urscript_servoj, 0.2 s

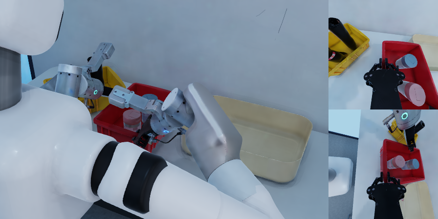R joints 38 41 -47 -117 -2 37 53, 399 -5 129, 30 65 -70, 91 2 41, 16. L joints -21 15 24 -110 -64 51 55, 545 142 134, 81 -6 -58, 2 -99 14, 12. Camera -394 -482 831, 74 38 -56, 45 -89 0
servoj([0.6619, 0.7086, -0.8227, -2.0349, -0.0408, 0.6527, 0.9309]) # right
rq_move(197) # right
servoj([-0.3642, 0.2602, 0.4188, -1.9179, -1.1131, 0.8894, 0.9669]) # left
rq_move(212) # left

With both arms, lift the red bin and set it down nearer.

servoj([0.5930, 0.7317, -0.8331, -2.0678, -0.0529, 0.6339, 0.8856]) # right
rq_move(255) # right
servoj([-0.2948, 0.2955, 0.4406, -1.9471, -1.0833, 0.8411, 0.9356]) # left
rq_move(255) # left
